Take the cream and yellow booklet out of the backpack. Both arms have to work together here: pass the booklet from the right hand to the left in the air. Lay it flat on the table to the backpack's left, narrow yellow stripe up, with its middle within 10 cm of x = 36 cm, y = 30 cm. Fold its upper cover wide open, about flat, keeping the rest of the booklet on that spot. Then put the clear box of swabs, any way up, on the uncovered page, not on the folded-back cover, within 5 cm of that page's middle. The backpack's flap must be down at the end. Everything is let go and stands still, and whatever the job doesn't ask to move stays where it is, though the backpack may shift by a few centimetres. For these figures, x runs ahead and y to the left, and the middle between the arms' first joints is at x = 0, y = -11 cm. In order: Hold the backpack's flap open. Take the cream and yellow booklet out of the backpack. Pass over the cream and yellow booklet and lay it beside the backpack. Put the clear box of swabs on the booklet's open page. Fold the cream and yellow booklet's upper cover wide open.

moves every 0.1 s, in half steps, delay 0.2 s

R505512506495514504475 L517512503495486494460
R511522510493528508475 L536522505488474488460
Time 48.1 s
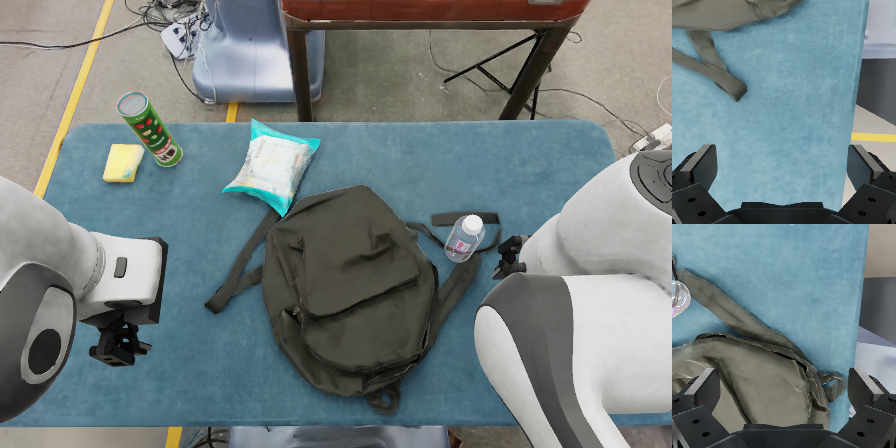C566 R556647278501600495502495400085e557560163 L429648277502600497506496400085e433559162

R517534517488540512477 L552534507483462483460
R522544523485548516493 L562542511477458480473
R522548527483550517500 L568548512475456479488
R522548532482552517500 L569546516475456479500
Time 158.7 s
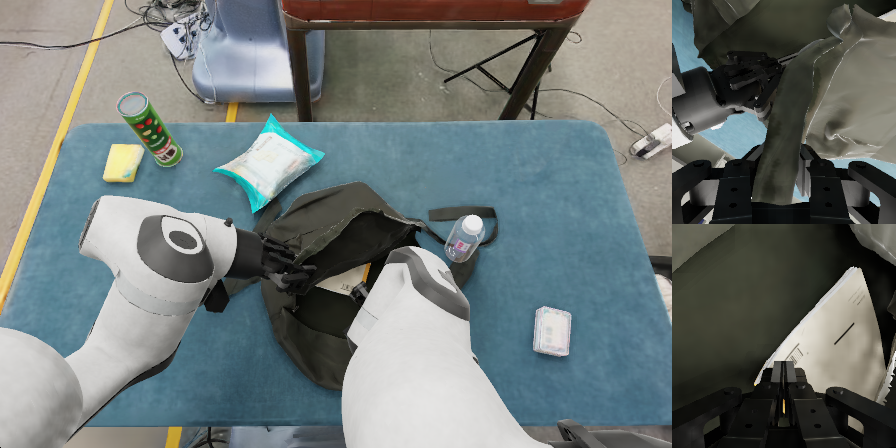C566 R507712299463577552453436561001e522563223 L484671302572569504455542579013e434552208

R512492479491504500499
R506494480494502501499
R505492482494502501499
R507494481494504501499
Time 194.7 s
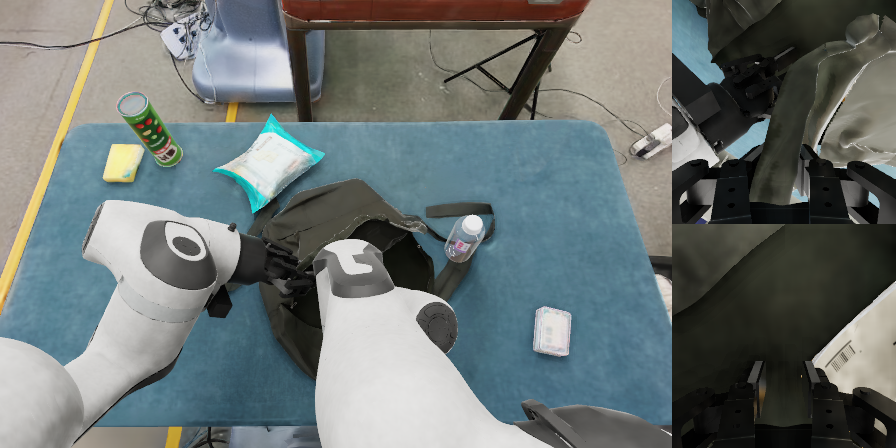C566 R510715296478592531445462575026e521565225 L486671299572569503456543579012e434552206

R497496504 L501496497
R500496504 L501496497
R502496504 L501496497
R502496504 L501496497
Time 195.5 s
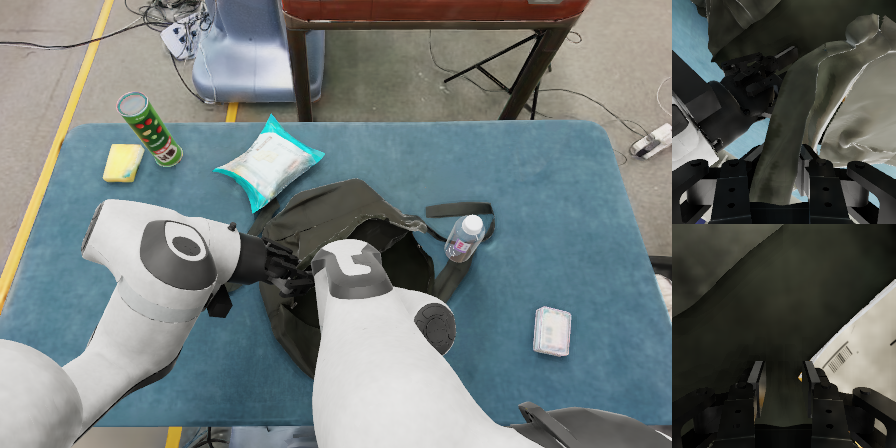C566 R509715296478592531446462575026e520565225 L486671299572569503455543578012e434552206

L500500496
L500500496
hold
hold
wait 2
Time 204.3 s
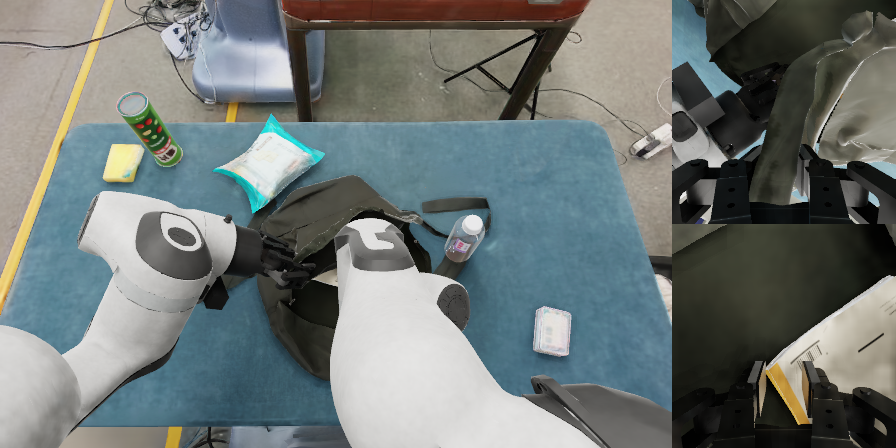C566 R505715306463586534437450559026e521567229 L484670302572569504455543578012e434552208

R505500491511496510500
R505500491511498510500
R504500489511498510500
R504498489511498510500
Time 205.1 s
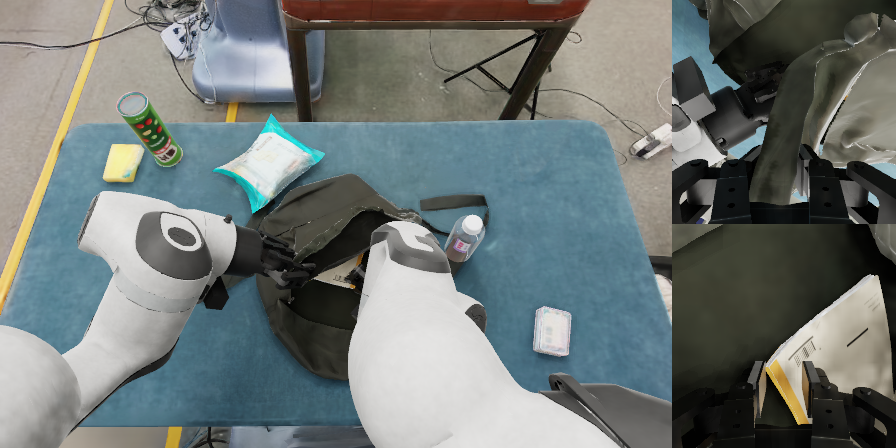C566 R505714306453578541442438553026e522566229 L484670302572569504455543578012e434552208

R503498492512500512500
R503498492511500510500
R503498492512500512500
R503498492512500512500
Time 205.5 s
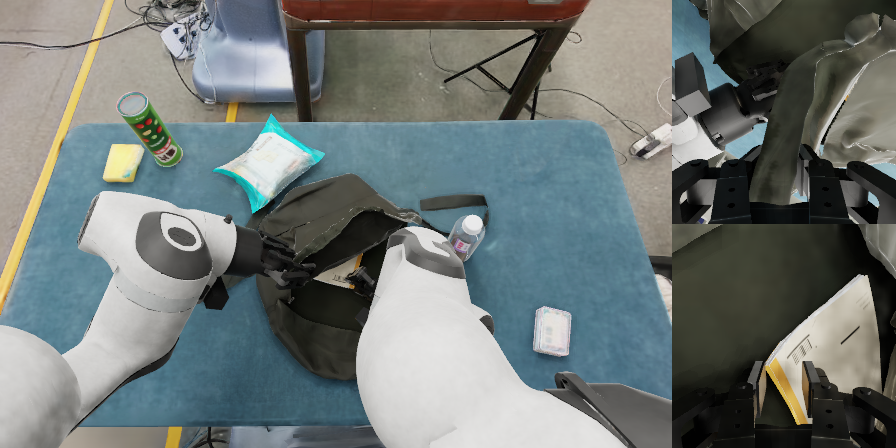C566 R505714306449573545446432550026e522566230 L484670302572569504455543578012e434552208

R503498492514500511500
R505498491513500509500
R505496491513500509500
R505496491513500509500
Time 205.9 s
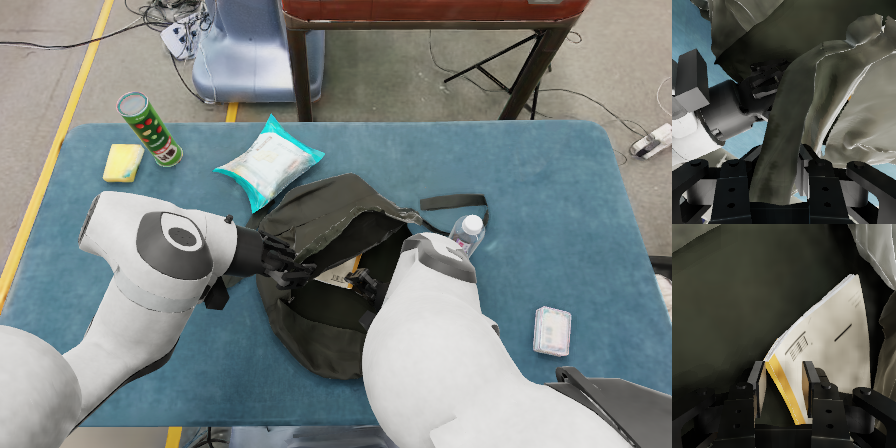C566 R505714307445568548450427546026e522567231 L484670302572569503455543578012e434552208

R505496491514500511500
R507496490514500511500
R507496492513500509500
R509496491513500509500
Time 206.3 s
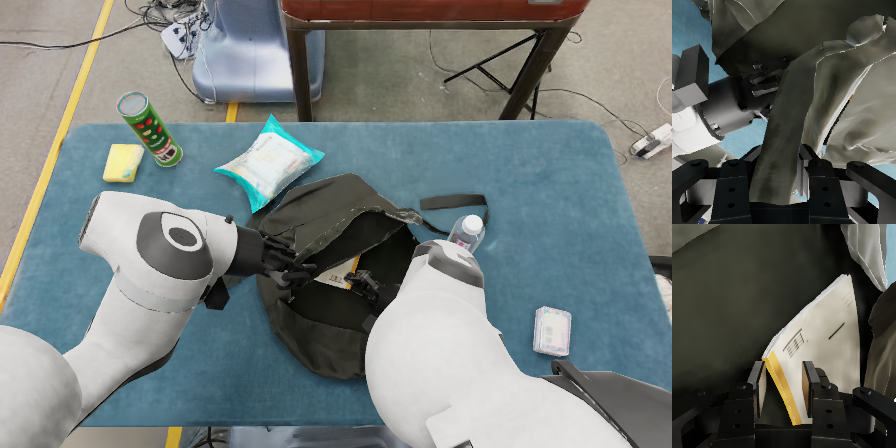C566 R504713307441562551454422542026e521568232 L484670302572569503455543579012e434552208

R507496492510500507500
R509496491506502504500
R507496492
R507496492
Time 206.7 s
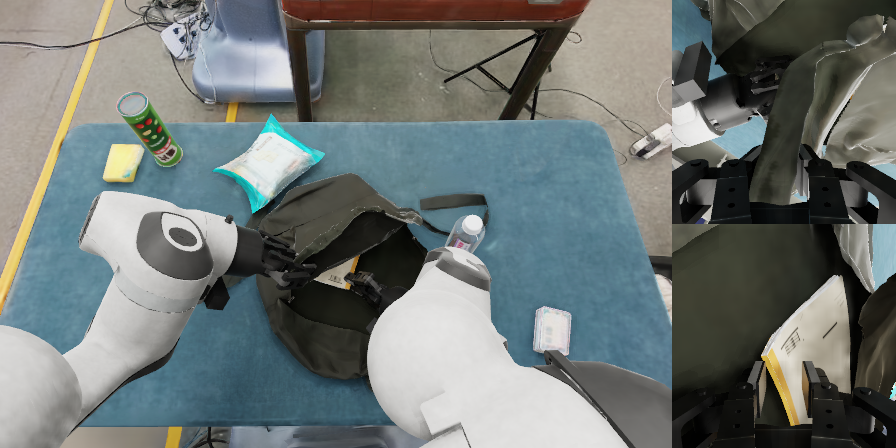C566 R504713307438557553458418539026e521569234 L484670302572569503455543579012e434552208

R507496492
R507496490
R504496489
R503496492
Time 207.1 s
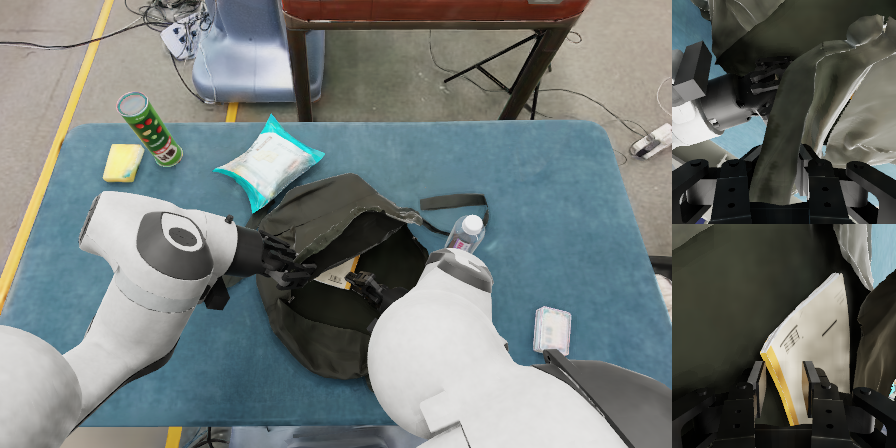C566 R505713307438557554458418539026e521569234 L484670302572569503455543579012e434552208

R501496493
R501496493
R500496496
R500496496
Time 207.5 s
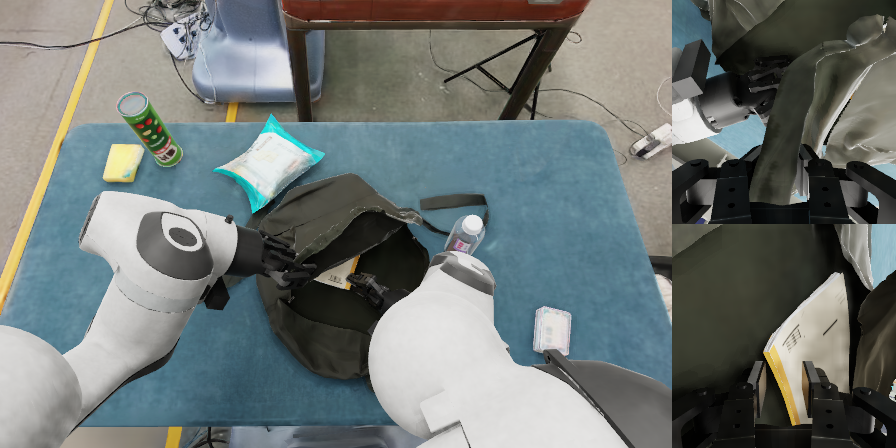C566 R505713306438556555458417538026e521569234 L484670302572569503455543579012e434552208

R498496496
R498496496
R496496497
R497496499
R496496500
R496496502
R497496504
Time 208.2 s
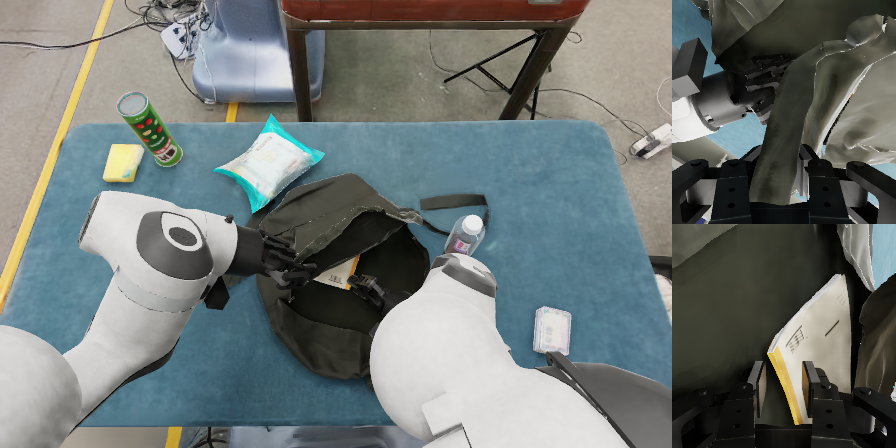C566 R506713305438556555458417538026e521569233 L484670302572569503455543579012e434552208

R498496505
R500498504
hold
hold
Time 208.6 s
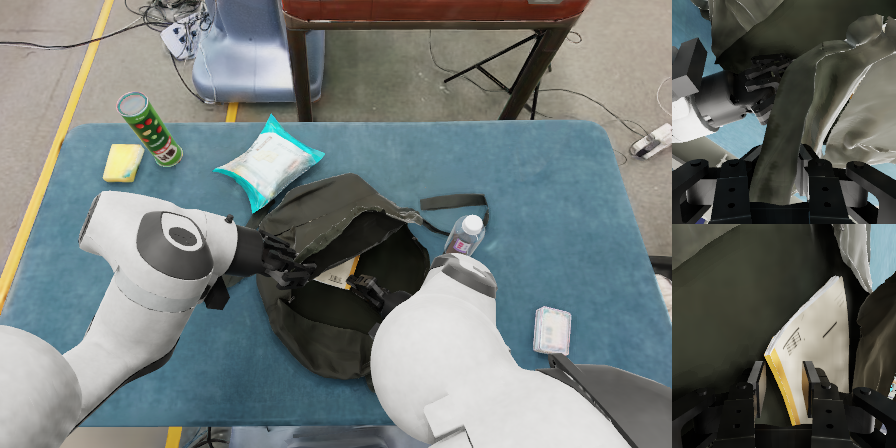C566 R505713305438556555459417538026e521569233 L484670302572569503455543579012e434552208

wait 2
R504498494498502496500
R507496486495504494500
R508492479494504492500
R508488474492506493500
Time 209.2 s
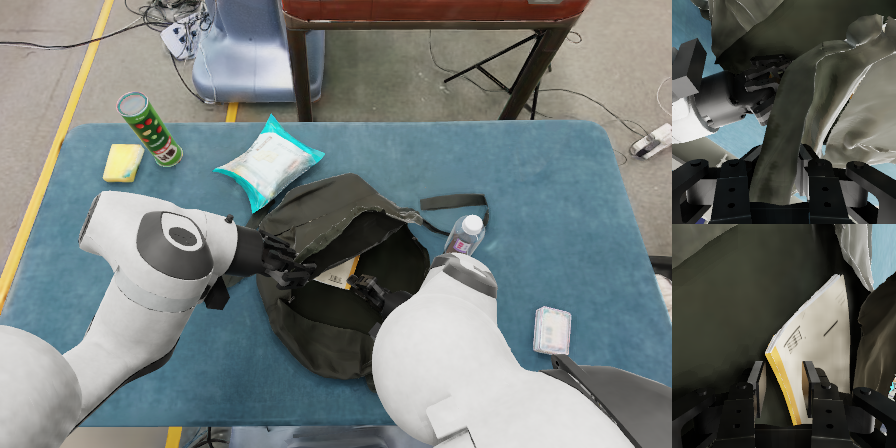C566 R506713305439557555458418539026e522568233 L484670302572569503455543579012e434552208

R508486470492508493500 L502500495
R509486467489510492500 L504502489
R507488468488510493500 L507502481
R503490470487510491500 L510502473
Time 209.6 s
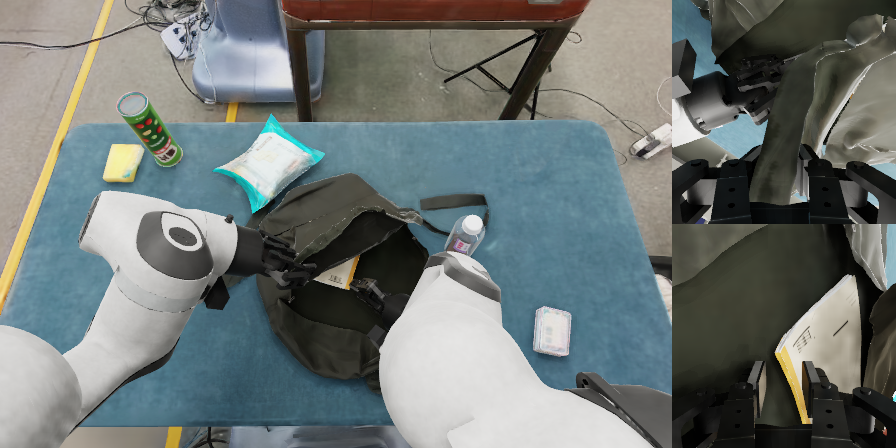C566 R507712302444563554454423543026e524565230 L484670302572569503455543579012e434552208

R501492473485512492500 L512504468
R499494474485514492500 L513502463
R497496475482514491500 L513500461
R493498477482514491500 L512498459
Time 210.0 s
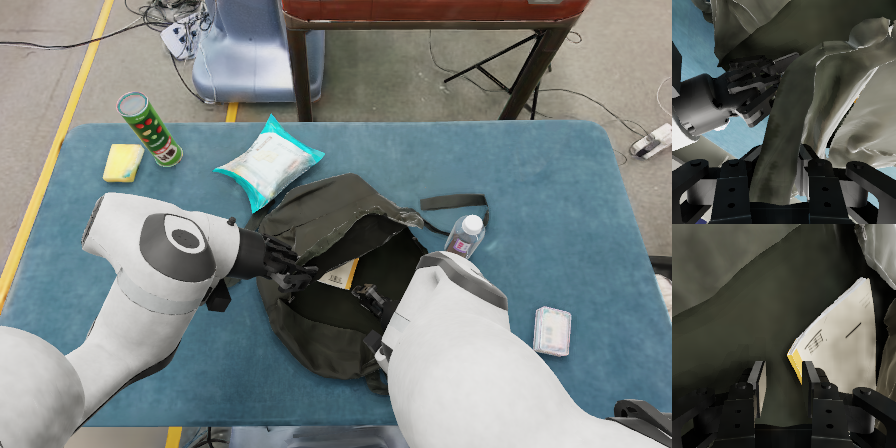C566 R509711298451570551450429549026e528562226 L485671301572569502456543579012e434552208

R493498481482514491500 L511496457
R491498485482514491500 L511494457503494496490
R488500493488512493500 L510494464503494496490
R489500494489510494500 L509494467503494496490
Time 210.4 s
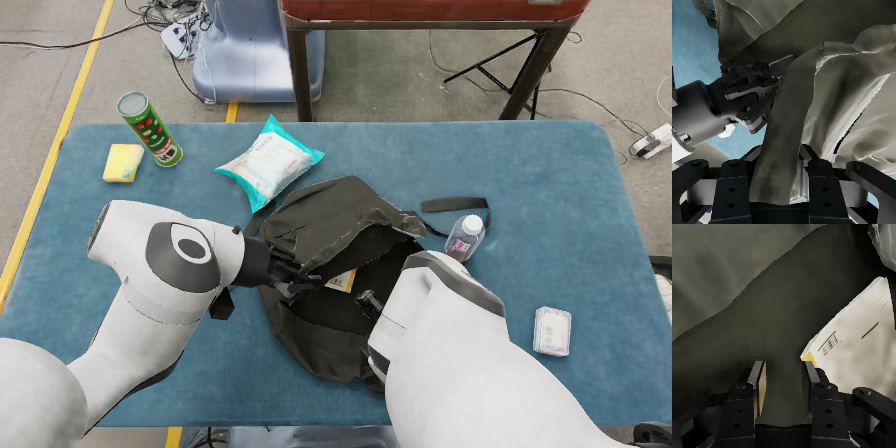C566 R510711294459578547447437557026e530560223 L487672297571570501457543579012e434552206

R489502494489510494500 L510494469503494496490
R490502493489510494500 L509494472503494496490
R489500496492508497500 L511496471503494496490
R487500501496506500500 L512496468503496496490
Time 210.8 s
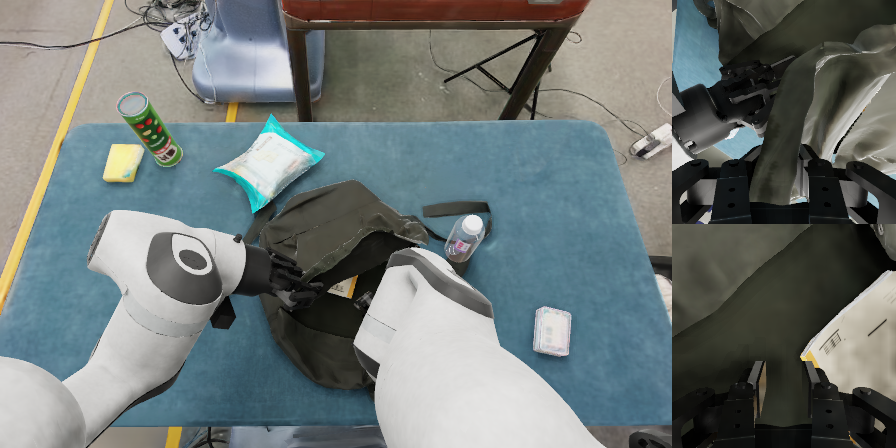C566 R510711291464582544447443563026e530560222 L487672294572570501456543579012e434552204

R488500503496506502500 L512496470504496498490
R489502505496506502500 L510494473504496498490
R489502505 L508494479505494497490
R489502505 L506492484503494496490
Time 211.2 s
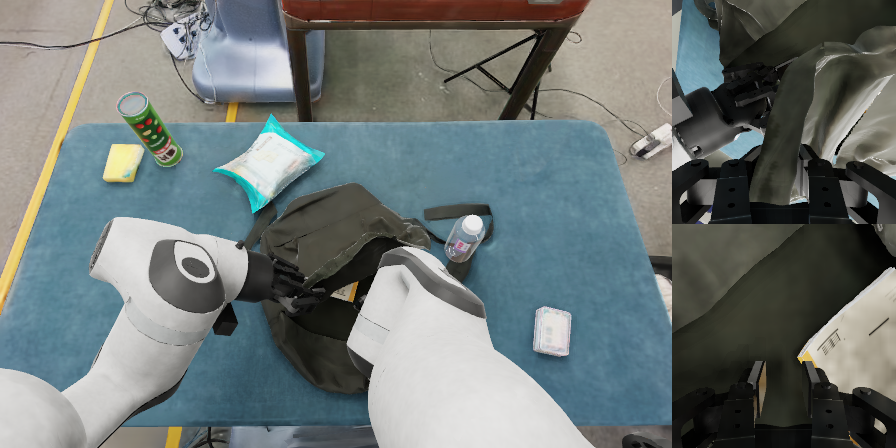C566 R510711291466584543446446565026e530560221 L488672292571570501456543579012e434552202

R491502504 L504492485503494496490
R495502504 L505494487503496496490
R502504504 L505494487503496496490
R504504503 L503494488
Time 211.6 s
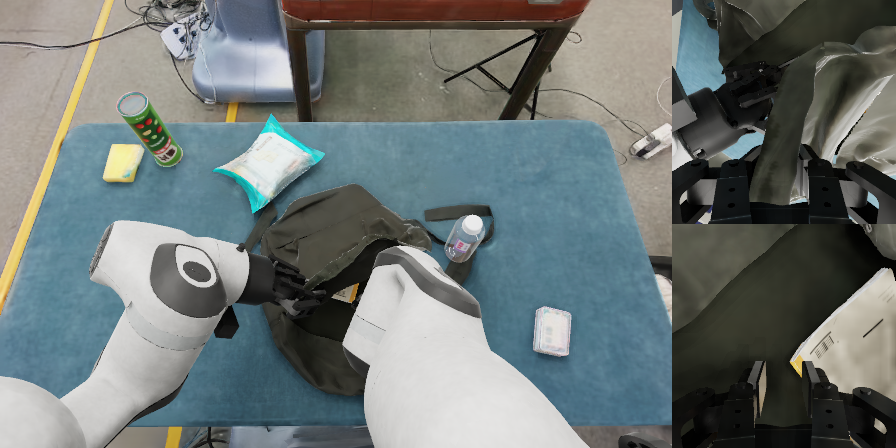C566 R508710291466584542448446566026e529560221 L489672291571570502456543579012e434552201

R505506502 L502494490
R505506502 L502496495
R505506502
R505506502
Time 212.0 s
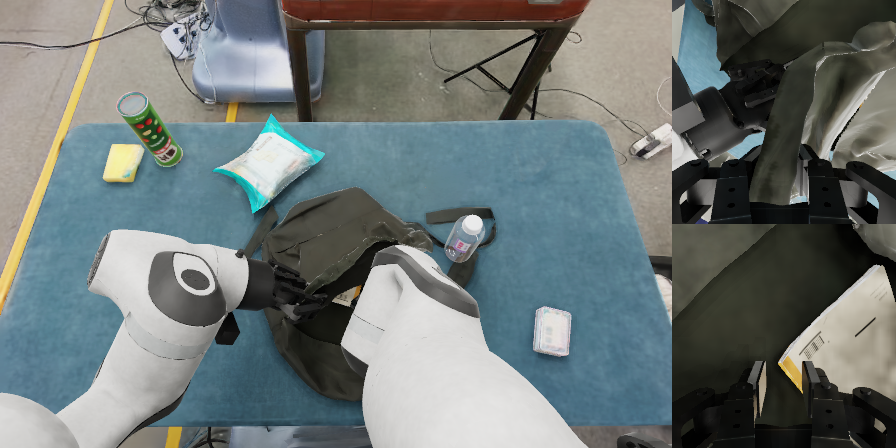C566 R508710291466584542449446566026e529560221 L489672290572569503455543578012e434552199

R504506503
R504504503 L500502504
R502502504 L499502503
L499502503
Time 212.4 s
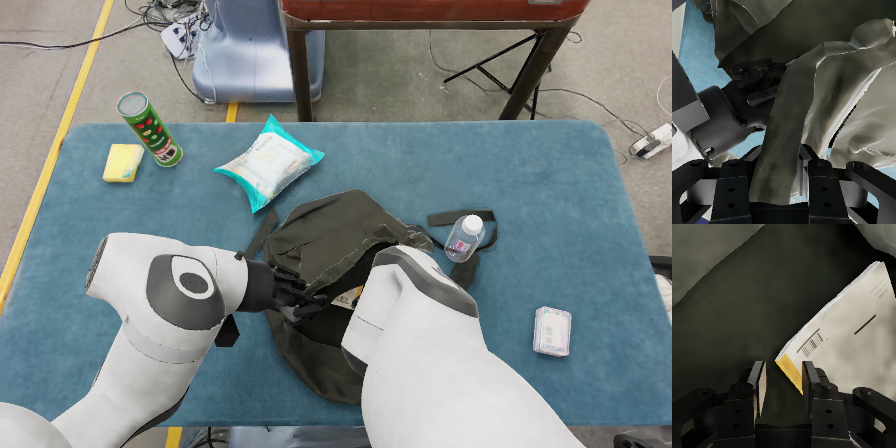C566 R508711291467584542448446567026e529560221 L489671289572569504455543579012e433552198

L499502503
L499502503
L499502503
L499502503
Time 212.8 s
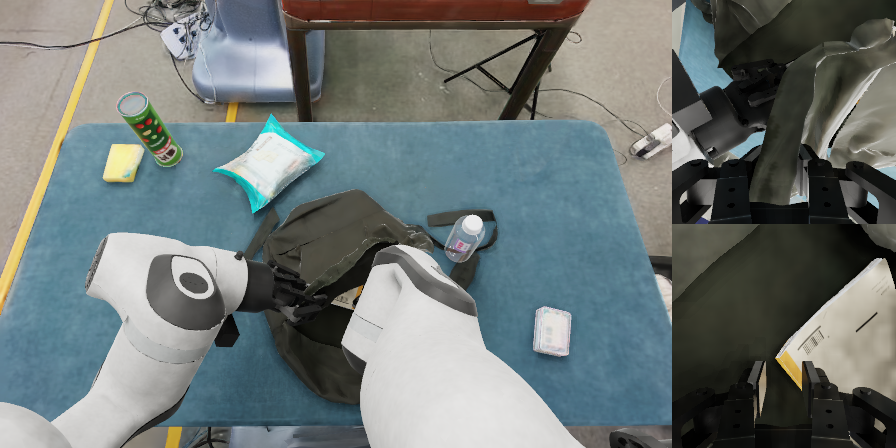C566 R508711291467584542448446567026e529560222 L489671289572569504455543579012e433552198

L499502503
R496502497500502500500 L498500510
R493504494497504499500 L494500516
R492506493496506497500 L492498521
R491508491493508494500 L491496528
R494510492492510493500 L490496531
R494510492492510493500 L488498532
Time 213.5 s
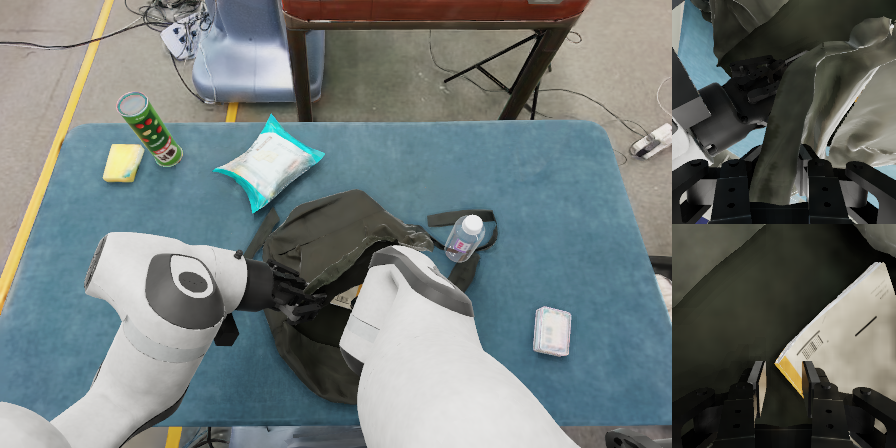C566 R507711291467585542449447568026e528561222 L489671290572569504455542579012e433552198

R496510495491510491500 L488500532
R499510498491508491500e470514497 L488504530
R501506502494506492500e473512495 L490506525496504502490
R504506503493504490500 L491508518495504503490
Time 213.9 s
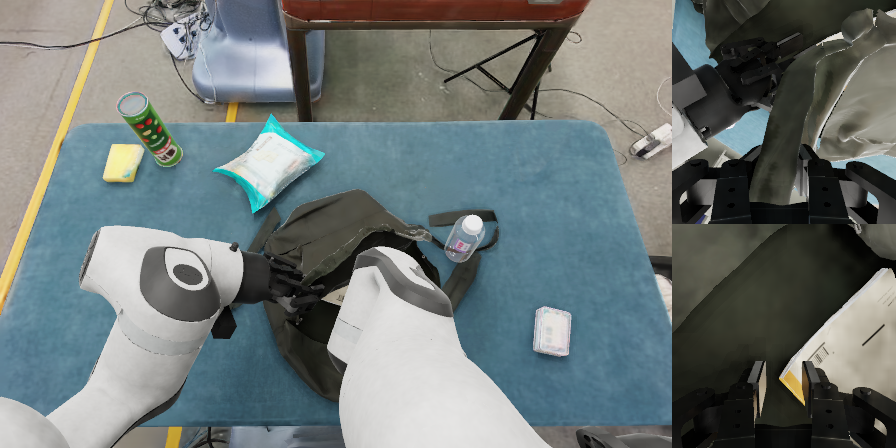C566 R506712289471587539451451572026e526562222 L488669293573568507454541579012e433552198

R502508499492504488500 L493510512495506503490
R498506501490502489500 L493510508495506503490
R496506502491502491500 L493512508495506503490
R497506508495502494500 L493512508495506503490
